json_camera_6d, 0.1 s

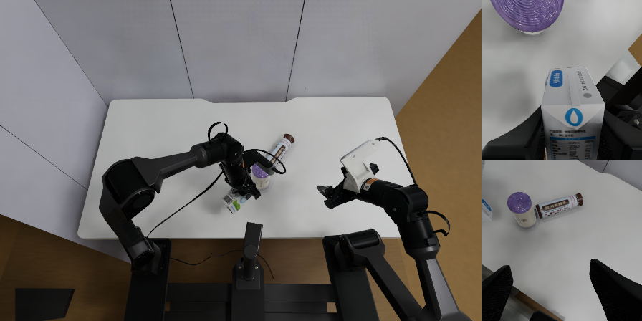R 249 52 769, -34 -11 93, 81 -55 23, 81. L 8 96 900, 18 59 79, 64 54 -55, 38. Camera 992, -1 -45 -89
{"right": {"position": [0.249, 0.052, 0.769], "rotation": [-0.485, -0.830, -0.275, 0.806, -0.547, 0.228], "gripper": 0.081}, "left": {"position": [0.008, 0.096, 0.900], "rotation": [0.746, -0.606, 0.277, 0.640, 0.537, -0.549], "gripper": 0.038}}

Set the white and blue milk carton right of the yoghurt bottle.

{"right": {"position": [0.222, 0.035, 0.768], "rotation": [-0.602, -0.739, -0.304, 0.671, -0.674, 0.309], "gripper": 0.080}, "left": {"position": [0.015, 0.068, 0.877], "rotation": [0.378, -0.831, 0.409, 0.851, 0.137, -0.508], "gripper": 0.027}}
